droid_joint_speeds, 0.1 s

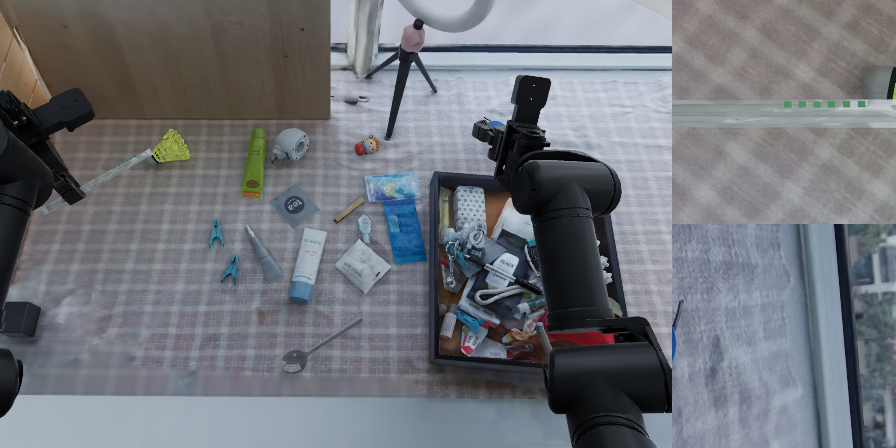R joints -47 -18 12 -56 -31 46 -13, 743 -341 49, 73 -11 -67, -14 -99 0, 49. L joints -60 39 -39 -55 -41 40 -89, 582 456 80, 11 8 -99, -80 -58 -13, 12. Camera 155 3 863, 42 -2 -91, -1 -100 2

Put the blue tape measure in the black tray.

[-0.02, -0.15, 0.15, -0.18, -0.29, 0.12, -0.18, 0.94, 0.00, 0.00, 0.00, 0.00, 0.00, 0.00, 0.00, 1.00]
